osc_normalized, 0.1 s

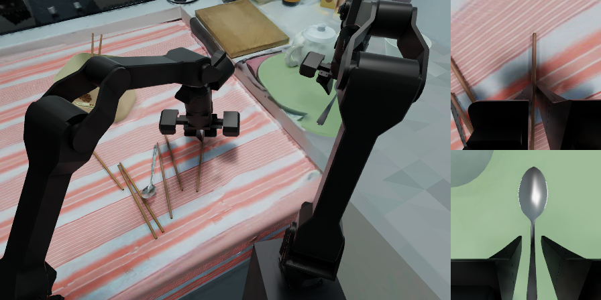R 373 -439 97, 21 -19 -96, -68 -73 0, 26. L 352 -90 14, 14 -2 -99, -21 -98 -1, 3. Camera -128 -66 565, 62 -11 -78, -18 -98 0

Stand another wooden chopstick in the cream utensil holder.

[-0.025, 0.122, 0.052, 0.000, -0.003, 0.027, 0.40, 0.042, 0.041, 0.108, -0.007, -0.006, -0.003, 1.00]
